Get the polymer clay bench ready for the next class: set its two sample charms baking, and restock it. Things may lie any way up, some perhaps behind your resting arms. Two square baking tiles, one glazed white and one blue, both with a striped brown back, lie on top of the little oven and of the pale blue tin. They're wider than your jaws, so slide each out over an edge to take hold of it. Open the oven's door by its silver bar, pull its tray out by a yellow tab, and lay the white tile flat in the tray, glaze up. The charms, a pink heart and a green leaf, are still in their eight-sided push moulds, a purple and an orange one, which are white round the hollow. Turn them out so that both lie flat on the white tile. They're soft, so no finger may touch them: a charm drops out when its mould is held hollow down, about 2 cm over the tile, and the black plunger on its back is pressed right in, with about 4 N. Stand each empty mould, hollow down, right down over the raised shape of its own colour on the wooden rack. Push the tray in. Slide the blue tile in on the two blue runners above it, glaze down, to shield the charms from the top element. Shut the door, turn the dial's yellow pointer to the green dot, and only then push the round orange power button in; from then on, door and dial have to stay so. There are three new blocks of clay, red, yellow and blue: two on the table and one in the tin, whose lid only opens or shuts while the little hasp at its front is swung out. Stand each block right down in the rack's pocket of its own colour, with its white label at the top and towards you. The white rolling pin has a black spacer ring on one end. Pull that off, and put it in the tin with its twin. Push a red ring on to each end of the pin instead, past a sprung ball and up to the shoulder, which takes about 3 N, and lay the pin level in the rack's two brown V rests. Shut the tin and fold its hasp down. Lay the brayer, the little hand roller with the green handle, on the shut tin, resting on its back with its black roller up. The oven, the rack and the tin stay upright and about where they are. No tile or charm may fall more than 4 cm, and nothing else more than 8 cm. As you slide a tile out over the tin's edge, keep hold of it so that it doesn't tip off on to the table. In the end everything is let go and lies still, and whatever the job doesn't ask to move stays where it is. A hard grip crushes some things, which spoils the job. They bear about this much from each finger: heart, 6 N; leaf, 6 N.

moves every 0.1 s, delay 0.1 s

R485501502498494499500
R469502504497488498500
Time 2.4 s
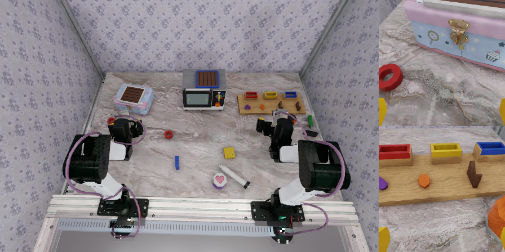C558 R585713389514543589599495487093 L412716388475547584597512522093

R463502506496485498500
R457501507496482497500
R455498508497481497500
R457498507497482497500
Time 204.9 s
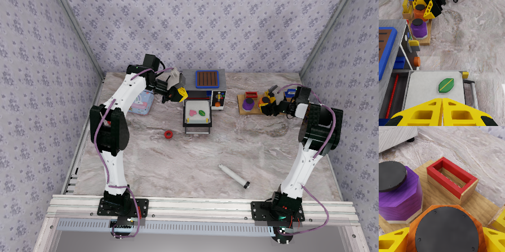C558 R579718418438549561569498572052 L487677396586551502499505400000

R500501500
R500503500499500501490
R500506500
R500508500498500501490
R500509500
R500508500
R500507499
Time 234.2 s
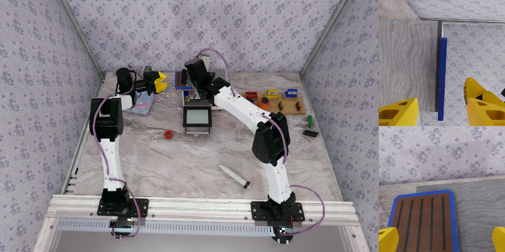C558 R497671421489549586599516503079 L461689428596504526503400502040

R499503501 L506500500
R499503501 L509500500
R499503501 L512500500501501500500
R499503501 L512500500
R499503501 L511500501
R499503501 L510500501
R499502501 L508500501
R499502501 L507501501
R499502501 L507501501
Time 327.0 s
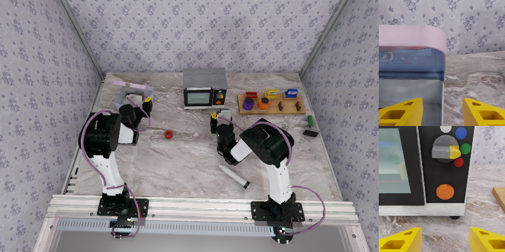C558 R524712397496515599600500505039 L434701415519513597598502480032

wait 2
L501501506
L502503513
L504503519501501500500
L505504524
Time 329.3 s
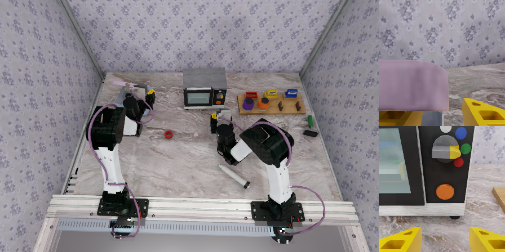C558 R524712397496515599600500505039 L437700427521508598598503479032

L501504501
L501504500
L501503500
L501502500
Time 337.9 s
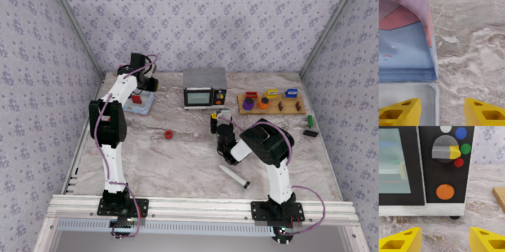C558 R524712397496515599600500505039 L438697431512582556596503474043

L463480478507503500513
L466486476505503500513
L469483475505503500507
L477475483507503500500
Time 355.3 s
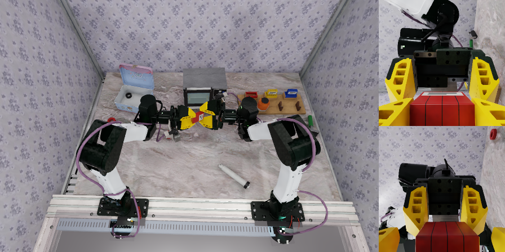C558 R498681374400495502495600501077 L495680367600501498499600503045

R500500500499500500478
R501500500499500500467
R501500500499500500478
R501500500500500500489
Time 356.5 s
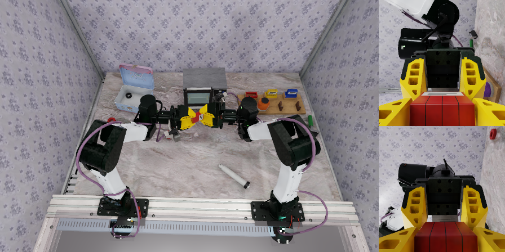C558 R498682374400495502495600501046 L495680367600501498499600504056

L500500500500499500512
R500502503500502500490 L489500501499496500508
R500504506501504499490 L478500501499493500500
R505504518503510497490 L466499502500490500500
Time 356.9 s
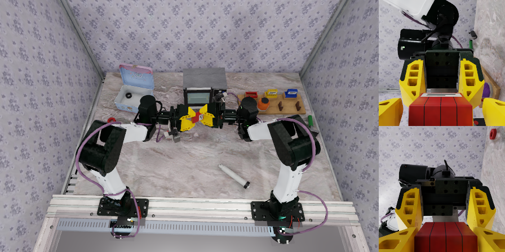C558 R498682374400495502495600501046 L493680366600501499499600502065

R509504529506516494490 L458497504500487500500
R509502529506516494490 L466497504501489500500
R513497533508518493490 L482498502501494500500
R517491535511519492490 L494500501
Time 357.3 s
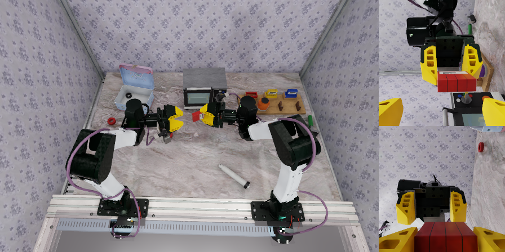C558 R500687381401503515503600502046 L482679368599501512499600503065

R521487536512520490490 L498502501
R524485535514521488490 L499502501
R525486532514520486490 L498502501
R527489529513519484490 L498502501
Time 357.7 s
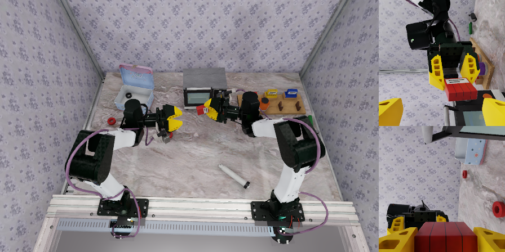C558 R506688390406511531514599507046 L482679368599501512499600503065

R529491527512517482490 L499502501
R531491524511516481490 L499501502
R533491520511515479490
R534492517511514479490
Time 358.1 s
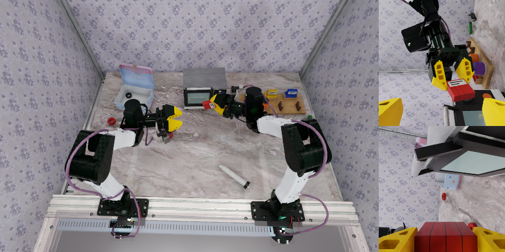C558 R516691398417527548535593509046 L482679368599501512499600503065

R535492513510512478490
R536492511509511477490
R537491507508510476490
R538491504508509475490
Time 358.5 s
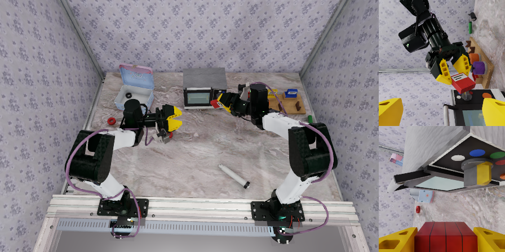C558 R524693400428541556553584507046 L482679368599501512499600503065

R539491500507507475490
R540491498506506475490
R539490495504504475490
R538489493503502475490
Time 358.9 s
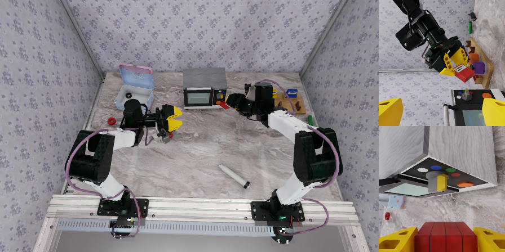C558 R535696400442556560572570504046 L482679368599501512499600503065

R536488494503501476490
R536488496502500476490
R537490501501500475490
R537490505500500474490
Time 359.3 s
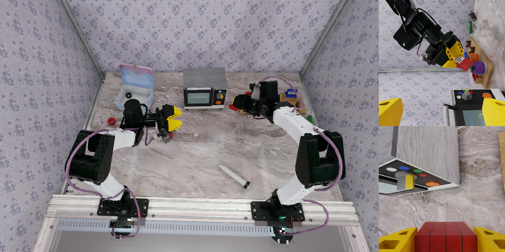C558 R546695399458569559587550503046 L482679368599501512499600503065

R538494516499499473490
R538502524496499472490
R530508518495499478490
R527512518493498480490
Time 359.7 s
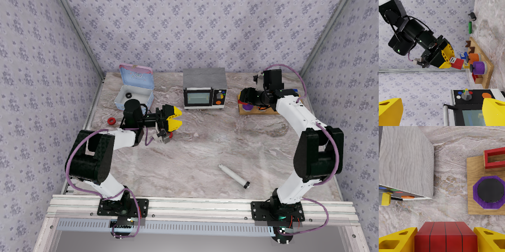C558 R555695407473578557595531503046 L482679368599501512498600503065

R525510518493498482490
R523507525495498484490
R519505515496498488490
R516505510496499490490
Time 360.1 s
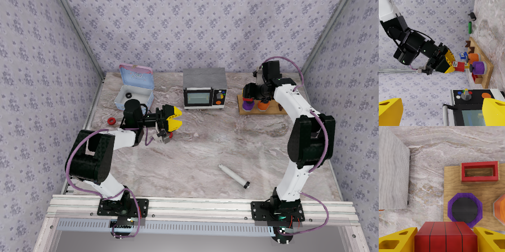C558 R560697414481582553598520504046 L482679368599501512498600503065

R513504510497499492490
R512503513498500494490
R512503512498500495490
R511502509498500495490
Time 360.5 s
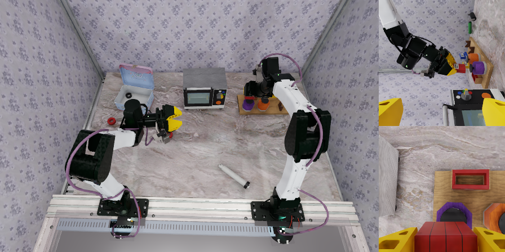C558 R562699418484584551599515505046 L482679368599501512498600503065

R510501508498500495490
R509501507498500496490
R509501507498501496490
R509502507498501496490
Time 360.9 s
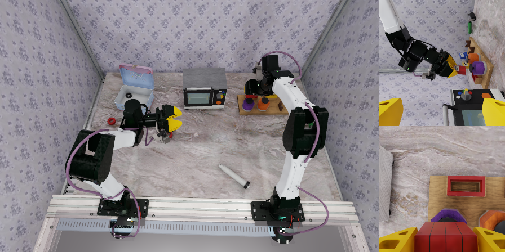C558 R563699421486585550599513506046 L482679368599501512498600503065

R509501504499501496490
R508501502499501497490
R507500500
R507499500
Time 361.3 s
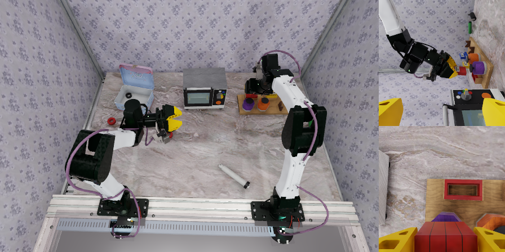C558 R564700422487586550599512505046 L482679368599501512498600503065

R506500500
R506499500
R505499500
R504500500
hold
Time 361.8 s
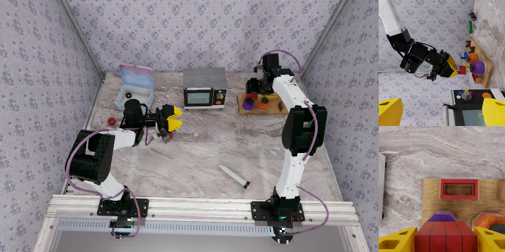C558 R565700422488586550599511505046 L482679368599501512498600503065

hold
hold
hold
hold
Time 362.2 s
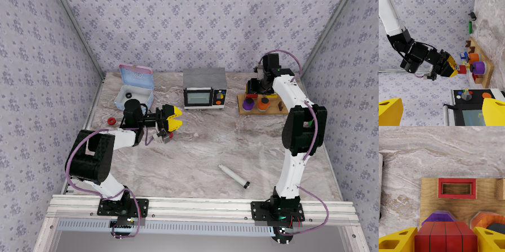C558 R565700422489586549599510505046 L482679368599501512498600503065

hold
R504502513499502500490
R509506525498504499490
R510507532500504499490
R509510526501503500490
R505508518501502500490
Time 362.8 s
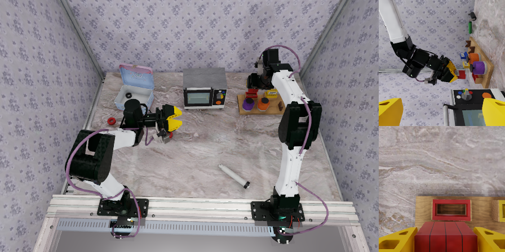C558 R568702432491586551600509502046 L482679368599501512498600503065

R501508512502501501490
R499509509
R499508505
R499510504
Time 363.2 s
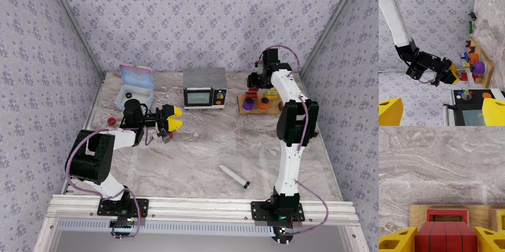C558 R569703434491586551600509502046 L482679368599501512498600503065

R499513503
R499516501500500501490
R499516499
R499515500499500501490
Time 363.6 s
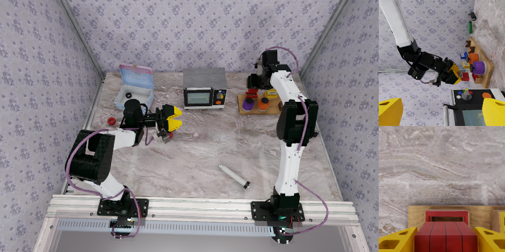C558 R569705434491586551600509502046 L482679368599501512498600503065

R499515499
R499511500
R499510500
R499509500
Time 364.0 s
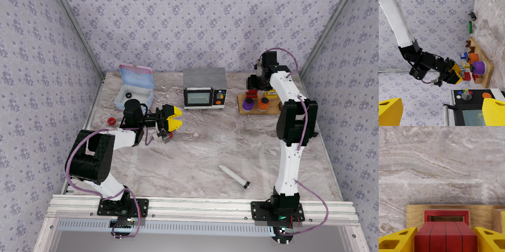C558 R569707434491586550600509502046 L482679368599501512498600503065

R499509500
R499509500
R499509500
R499507500
R499503502
hold
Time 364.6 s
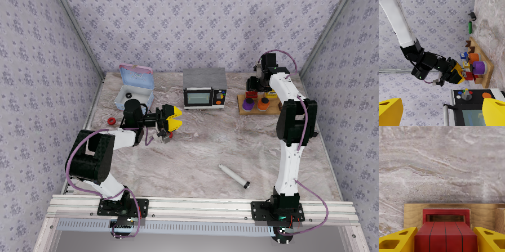C558 R569709433491586550600509502046 L482679368599501512498600503065

hold
hold
hold
hold
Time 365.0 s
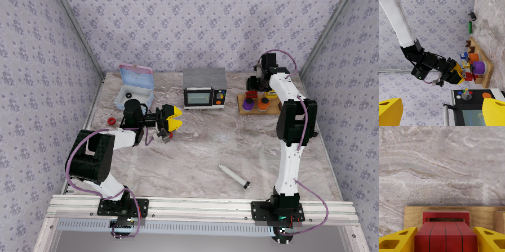C558 R569709434491586550600509502046 L482679368599501512498600503065

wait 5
R500502499
R500505499
R499507499498500500490
R499507500
R500505501
R502505501499501500490
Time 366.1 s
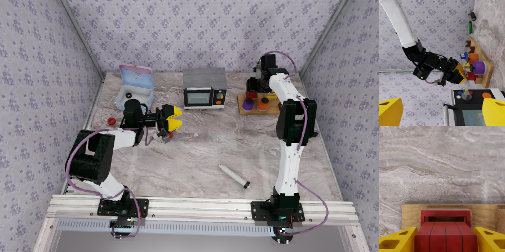C558 R569711433491586549600509501046 L482679368599501512498600503065

R503506501
R504507501
R504509502
R504511502498501500490
R504511501
R504511501
R504511501
R504511501
R504511501
R504511501
R504511501
R503508498497501499490
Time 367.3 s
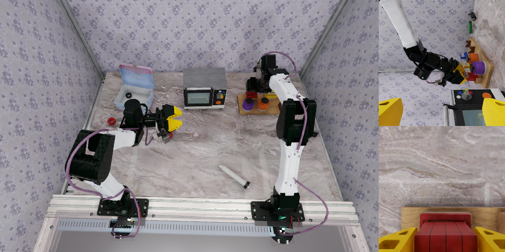C558 R569715434490587548599511501046 L482679368599501512498600503065

R502495498
R503492498
R503492498
R503492498
R503492498
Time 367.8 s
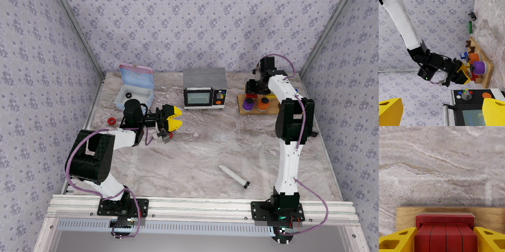C558 R569716434489587548599511501046 L482679368599501512498600503065

R502492499
R502493499
R502494499
R502495499
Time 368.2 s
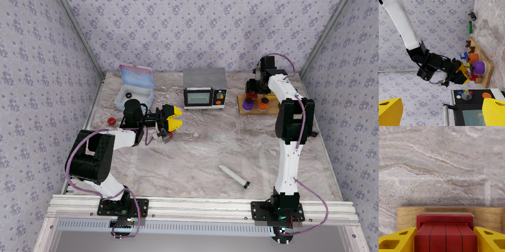C558 R569715434490587547599511501046 L482679368599501512498600503065

R502496499
R502497501502501497490
R503497503503502495490
R502499503502502494490
R501501502502501495490
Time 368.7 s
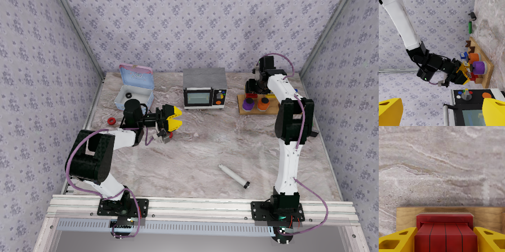C558 R569715434494588548600507501046 L482679368599501512498600503065

R500503501502501496490
R499505501501500497490
R498506500
R496506499500499500490
